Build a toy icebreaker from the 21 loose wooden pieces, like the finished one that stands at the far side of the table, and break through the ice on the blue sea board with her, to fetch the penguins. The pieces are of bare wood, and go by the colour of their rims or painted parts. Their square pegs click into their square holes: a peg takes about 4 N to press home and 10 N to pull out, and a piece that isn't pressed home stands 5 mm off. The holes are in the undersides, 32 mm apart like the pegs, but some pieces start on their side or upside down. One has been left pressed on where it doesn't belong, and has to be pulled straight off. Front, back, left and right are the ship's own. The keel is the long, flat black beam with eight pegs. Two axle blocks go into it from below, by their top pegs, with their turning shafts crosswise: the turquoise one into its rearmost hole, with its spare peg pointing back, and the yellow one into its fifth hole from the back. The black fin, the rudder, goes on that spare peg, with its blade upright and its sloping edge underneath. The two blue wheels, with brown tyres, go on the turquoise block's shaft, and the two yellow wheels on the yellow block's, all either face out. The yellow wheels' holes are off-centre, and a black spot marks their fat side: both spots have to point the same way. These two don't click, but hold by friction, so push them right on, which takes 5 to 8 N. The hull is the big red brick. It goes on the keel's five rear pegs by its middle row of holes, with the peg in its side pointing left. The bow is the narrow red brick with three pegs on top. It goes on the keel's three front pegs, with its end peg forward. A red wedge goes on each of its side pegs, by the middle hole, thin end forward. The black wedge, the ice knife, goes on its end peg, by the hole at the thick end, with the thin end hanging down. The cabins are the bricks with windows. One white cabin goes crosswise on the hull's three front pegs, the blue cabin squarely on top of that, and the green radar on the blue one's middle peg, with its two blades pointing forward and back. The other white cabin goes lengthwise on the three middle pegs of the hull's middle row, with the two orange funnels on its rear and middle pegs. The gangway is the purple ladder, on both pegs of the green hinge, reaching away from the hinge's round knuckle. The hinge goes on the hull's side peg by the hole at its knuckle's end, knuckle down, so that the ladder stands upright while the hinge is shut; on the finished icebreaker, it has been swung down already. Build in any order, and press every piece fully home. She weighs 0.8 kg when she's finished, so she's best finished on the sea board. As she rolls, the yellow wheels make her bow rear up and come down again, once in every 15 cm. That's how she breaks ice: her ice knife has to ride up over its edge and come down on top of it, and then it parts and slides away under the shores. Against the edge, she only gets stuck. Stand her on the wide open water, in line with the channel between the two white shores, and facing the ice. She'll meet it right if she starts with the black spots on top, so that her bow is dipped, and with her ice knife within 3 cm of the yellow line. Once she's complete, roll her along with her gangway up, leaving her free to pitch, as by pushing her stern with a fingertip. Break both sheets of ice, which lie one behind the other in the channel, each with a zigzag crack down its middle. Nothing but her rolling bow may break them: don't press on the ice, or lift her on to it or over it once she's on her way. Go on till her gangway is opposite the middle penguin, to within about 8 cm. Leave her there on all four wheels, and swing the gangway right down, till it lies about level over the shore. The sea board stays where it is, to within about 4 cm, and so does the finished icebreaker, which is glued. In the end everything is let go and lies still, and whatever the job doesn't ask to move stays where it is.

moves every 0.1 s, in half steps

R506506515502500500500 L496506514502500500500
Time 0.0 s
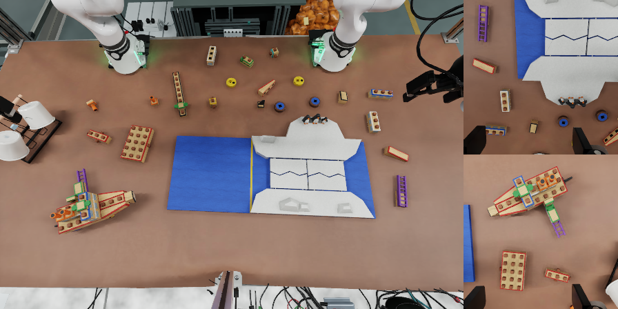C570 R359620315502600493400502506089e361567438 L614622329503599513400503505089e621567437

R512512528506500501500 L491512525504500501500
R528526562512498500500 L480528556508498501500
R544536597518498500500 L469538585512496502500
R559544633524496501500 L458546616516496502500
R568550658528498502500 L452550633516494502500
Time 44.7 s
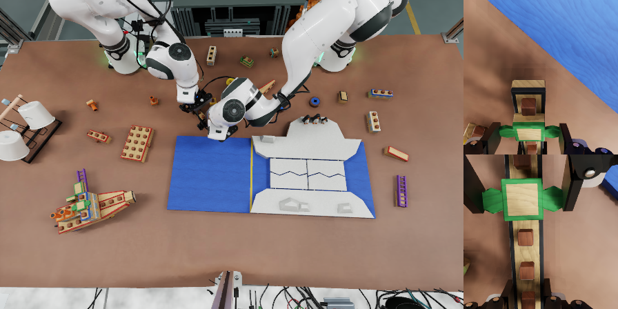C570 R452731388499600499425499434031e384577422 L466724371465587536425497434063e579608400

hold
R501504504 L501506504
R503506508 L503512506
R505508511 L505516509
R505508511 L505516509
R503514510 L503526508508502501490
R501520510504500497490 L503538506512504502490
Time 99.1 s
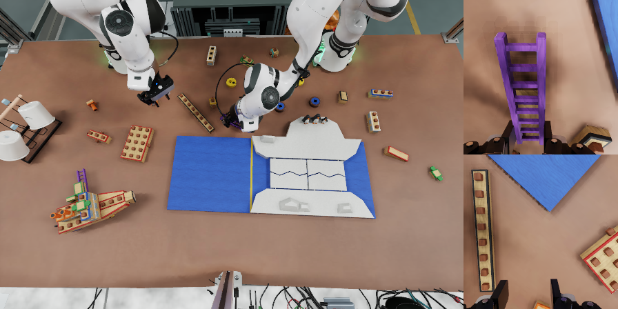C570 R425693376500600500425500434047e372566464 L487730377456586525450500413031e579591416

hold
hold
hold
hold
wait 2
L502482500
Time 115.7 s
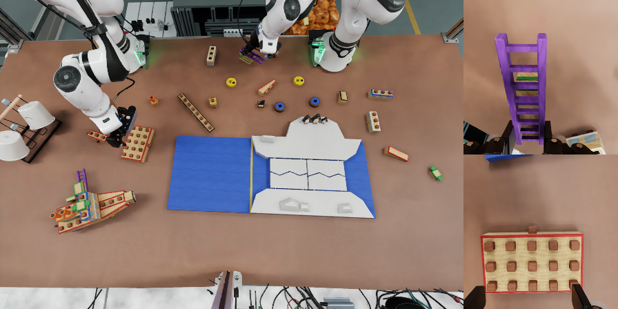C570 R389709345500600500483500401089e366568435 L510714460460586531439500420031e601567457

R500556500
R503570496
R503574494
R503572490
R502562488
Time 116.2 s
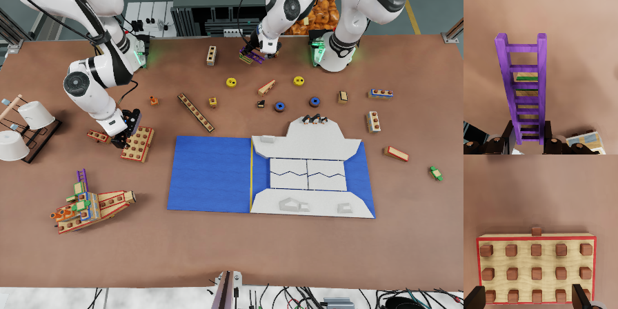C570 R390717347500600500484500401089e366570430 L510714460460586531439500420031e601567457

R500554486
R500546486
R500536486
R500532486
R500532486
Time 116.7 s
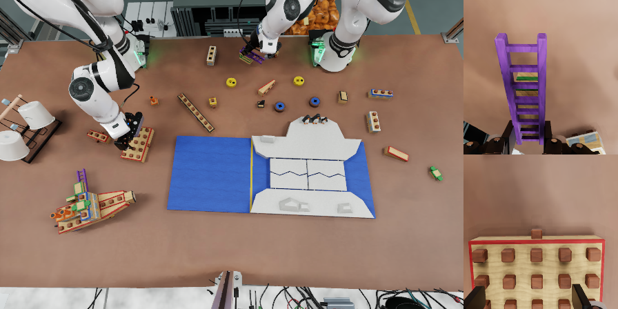C570 R389722347500600500484501401089e365571426 L510714460460586531439500420031e601567457

R500534486
R502536486
R502532486
R502528486
R502522486
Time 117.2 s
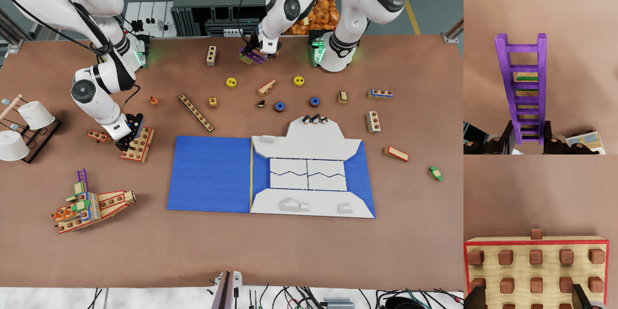C570 R389725347501600500483501401089e365572423 L510714460460586531439500420031e601567457

R502518484
R504518484
R504516484
R504516486
R503514490
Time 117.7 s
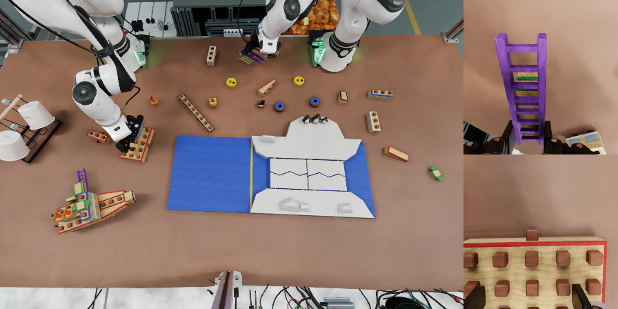C570 R389726346500600500483500401089e365573422 L510714460460586531439500420031e601567457

R503508492
R503502496
hold
R500494502
R499494504
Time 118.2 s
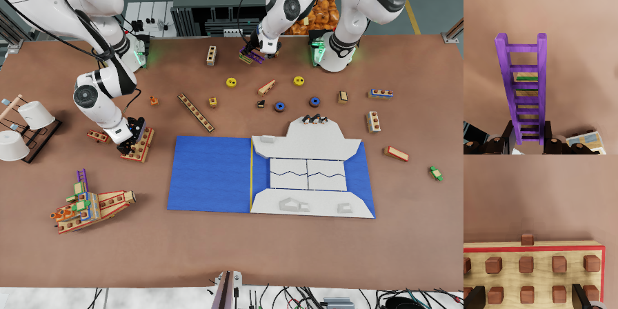C570 R390728345501600500483500401089e365574420 L510714460460586531439500420031e601567457

R497496504
R497496504
R497496504
R497496504
R497496504
R497496504
R497496504500500502460
R497496504500500502460
R497496504500500502460
R497498506500500502460
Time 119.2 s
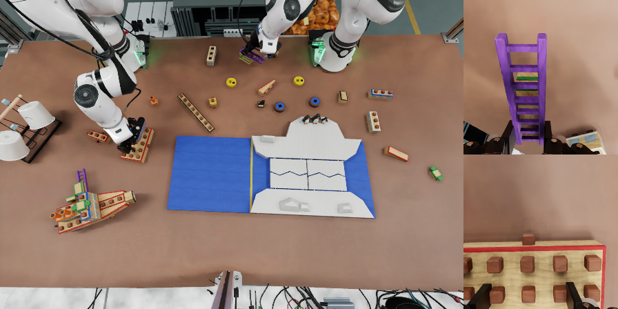C570 R390728345500600500483500402078e365574420 L510714460460586531439500420031e601567457

R497498504500500500460
R499498504500500500460
hold
hold
hold
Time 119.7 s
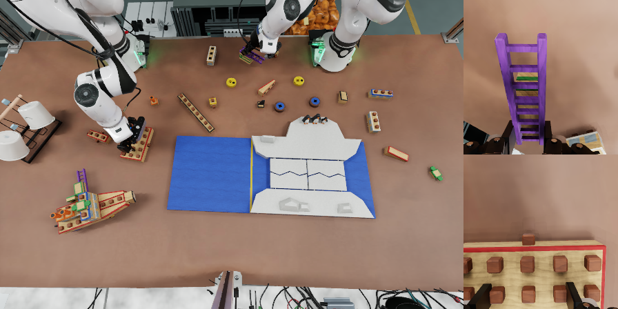C570 R389727346500600500483500402078e365574421 L510714460460586531439500420031e601567457

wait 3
R502482498 L493496493493500495490
R502468498 L485492488487502492490
R519448507502488500490 L473484478476502485490
R538434517502478500490 L461476475470504482490
R580436533502454498490 L465474477472502484490
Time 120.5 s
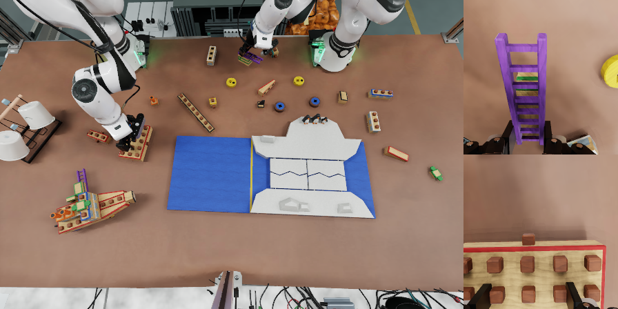C570 R390723345499600499486499401078e366572424 L508713457467592523436496423031e601567457

R615446544502436498490 L472476480474502486490
R640460557504420499490 L477476477474502484490
R651470562504412499490 L478474471472502482490
R653474561504408499490 L474470468471504478490
R608482541504434499490 L477472463471502476490
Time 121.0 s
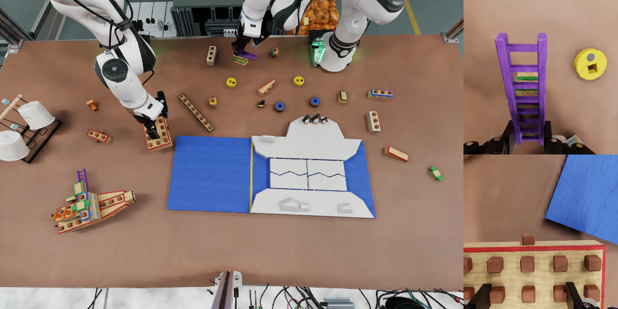C570 R417714355499600498537499407078e371569433 L502709453478597504432488428031e600567456

R606480536504434499490 L467466447460504468490
R615480533506428499490 L455474431449506459490
R636480536506416499490 L437482425440508450490
R656488543506408499490 L423504427439510443490
R666498544504406499490 L412528432439510441490
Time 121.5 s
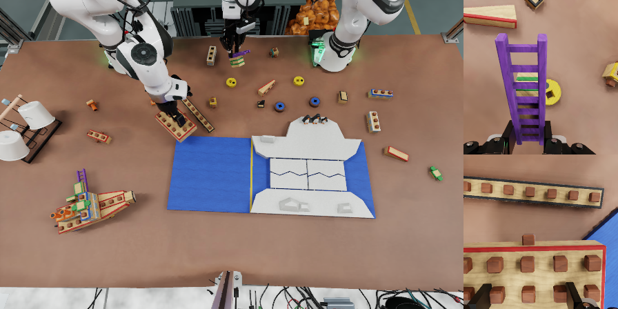C570 R438710365499600497576499435078e376570435 L495702441503594467422482440031e591572452

R668514542506404499490 L410558436441508440490
R668524540508404499490 L410578434442506438490
R668532539508404499490 L416588436445504440490
R671538537510406499490 L419586439447504445490e319694544
R673540537510406499490 L430574446454502450490e353690557
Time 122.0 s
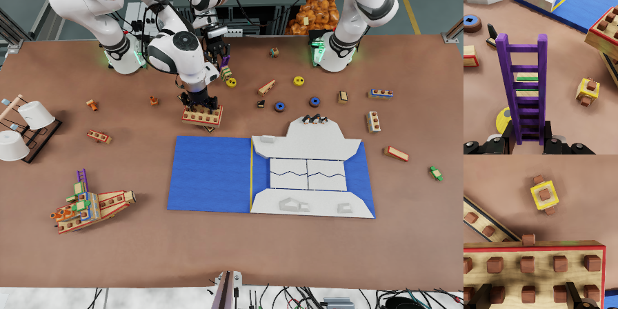C570 R466711375499600496599501490078e383575427 L483714429529570435413491452031e559595451

R673540537510406499490 L438556451460502452490
R661538532510414499490 L450532463469500464490
R650538528508422499490 L462520471480498471490
R619544518508440499490 L477508479488496482490
R593550510508456499490 L488498482496496487490
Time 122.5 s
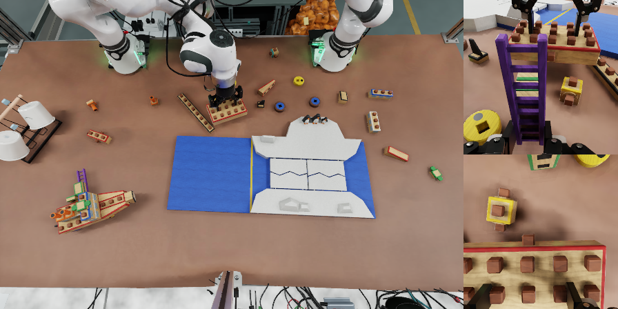C570 R490717383499600497592502538078e393585416 L475722425538551423411498455031e545618460

R560562502508472499490 L496490485499496492490
R537568493506484499490 L499486490499496492490
R524562489506492499490 L501486492501498492490
R520552487504494499490 L505490493501498492490
R524534489504496497490 L505496495501498494490
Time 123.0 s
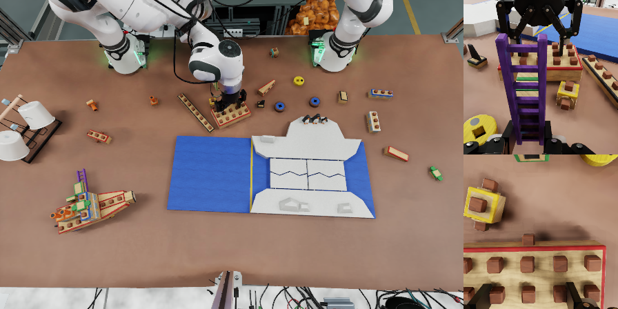C570 R493726384498600499589503545078e398591410 L475720424539550423411499454031e545620460

R526520489503496494490 L504502497
R525512491503498494490 L502506498
R523510491503498494490 L502506500
R521510491503498496490 L500504500
R521512493503498496490
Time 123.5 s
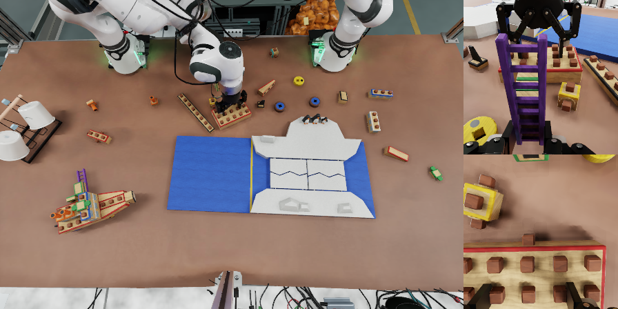C570 R494726383498600499589502546078e399593410 L475721423541549423411501454031e544621460

R519512492503498496490
R515512496
R510508499
R504504501
R499504504
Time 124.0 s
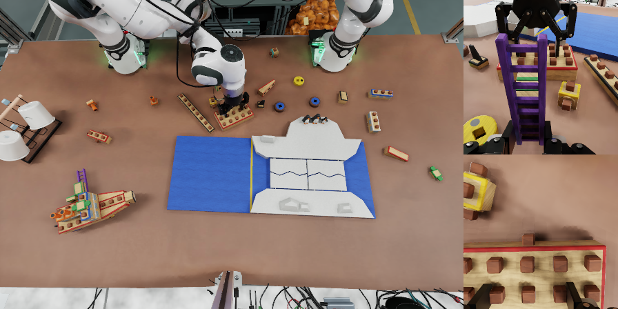C570 R496727382500600499589500546078e399595408 L475721423541550423412501453031e544621459

R497502506
R497502506
R497502506
R497502506
R497502506
R497502506
R497502506
R497502506
R497508506 L513498494
R497512504 L524498489
R496518503 L550496474
R497522504 L571494463
R496526503 L582492458
